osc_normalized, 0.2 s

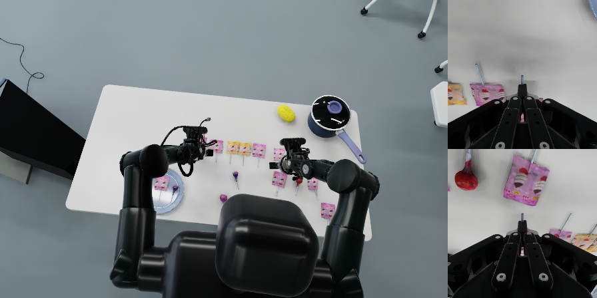R 436 -180 57, 30 4 -95, -12 99 0, 2. L 462 164 49, 31 0 -95, -2 100 -1, 2. Camera -9 32 1268, 38 2 -92, 9 -100 1

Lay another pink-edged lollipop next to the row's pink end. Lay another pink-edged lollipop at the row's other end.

[0.110, 0.066, -0.105, -0.002, 0.008, -0.023, 1.00, 0.027, 0.026, -0.088, -0.001, 0.005, 0.022, 1.00]
